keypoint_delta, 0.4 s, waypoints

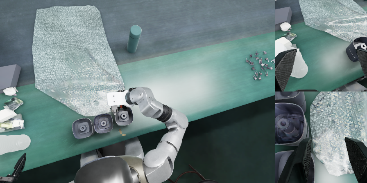R -8 714 116, -65 76 -3, -13 -7 99, 43. L -305 589 -69, 11 58 81, 99 -6 -9, 82. Camera 847, 14 96 23, 99 -14 0

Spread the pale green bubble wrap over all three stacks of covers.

R418567584485499522496482545 L500500500
